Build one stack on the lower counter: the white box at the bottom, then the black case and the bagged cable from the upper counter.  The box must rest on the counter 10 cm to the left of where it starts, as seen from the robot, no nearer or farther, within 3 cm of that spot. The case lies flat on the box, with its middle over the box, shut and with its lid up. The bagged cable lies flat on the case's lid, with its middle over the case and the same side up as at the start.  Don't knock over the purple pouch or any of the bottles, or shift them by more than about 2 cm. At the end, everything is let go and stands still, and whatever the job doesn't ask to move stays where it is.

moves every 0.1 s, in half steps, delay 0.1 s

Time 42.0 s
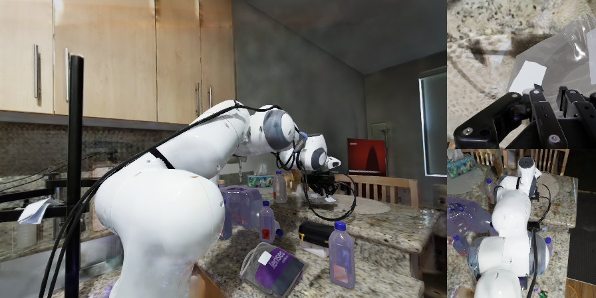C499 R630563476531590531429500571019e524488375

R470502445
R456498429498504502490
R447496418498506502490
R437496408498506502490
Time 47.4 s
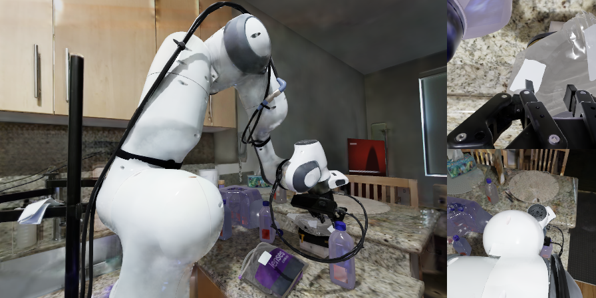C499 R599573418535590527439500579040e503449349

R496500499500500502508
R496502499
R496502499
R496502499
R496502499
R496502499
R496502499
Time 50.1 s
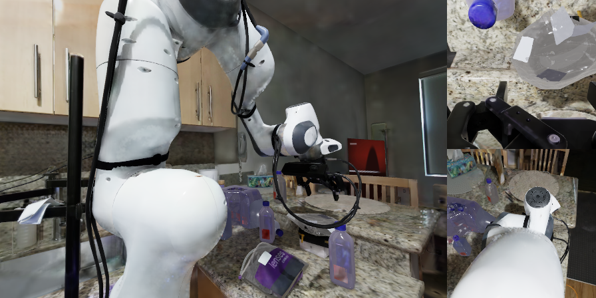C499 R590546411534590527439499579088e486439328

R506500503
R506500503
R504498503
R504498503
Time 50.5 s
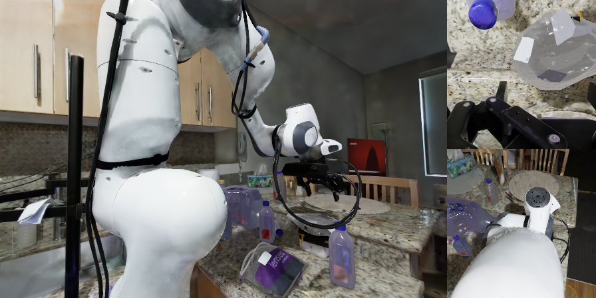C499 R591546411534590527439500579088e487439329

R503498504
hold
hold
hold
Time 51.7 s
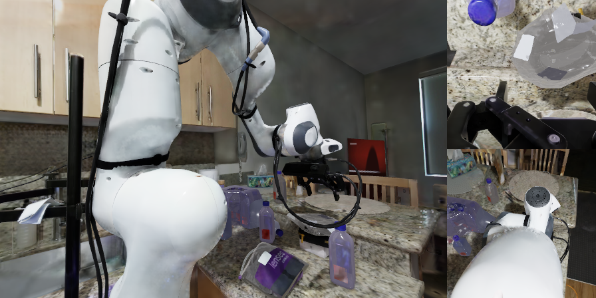C499 R591546412535590527439500579088e487439329

hold
hold
hold
hold
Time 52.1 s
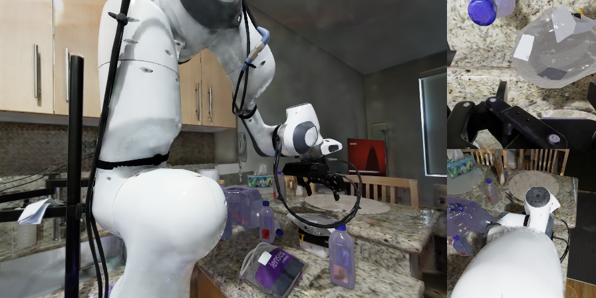C499 R591546412535590527439500579088e487439329

done
